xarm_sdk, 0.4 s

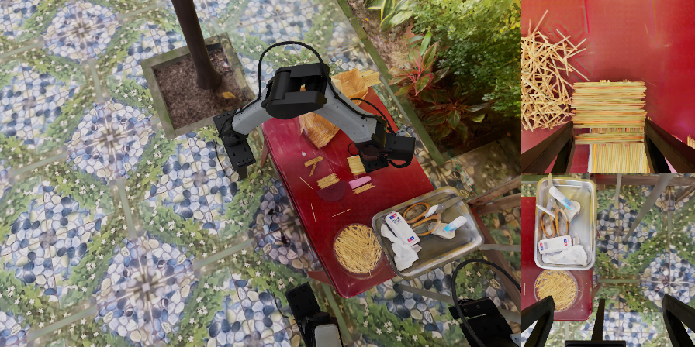R 276 -353 308, 44 0 -90, 1 -100 1, 98. L 392 70 35, 39 0 -92, -10 -99 -4, 62. Camera -49 -45 876, 10 23 -97, 92 -39 0
right.set_servo_cartesian([275.8, -353.1, 307.9, 179.6, -25.9, 0.9])
right.set_gripper_position(850)
left.set_servo_cartesian([392.0, 70.4, 34.5, -177.6, -22.9, -6.7])
left.set_gripper_position(540)

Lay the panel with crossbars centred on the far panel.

right.set_servo_cartesian([275.8, -353.1, 308.0, 179.6, -26.0, 0.9])
left.set_servo_cartesian([340.6, 69.2, 41.9, -179.9, -26.3, -10.1])
left.set_gripper_position(508)
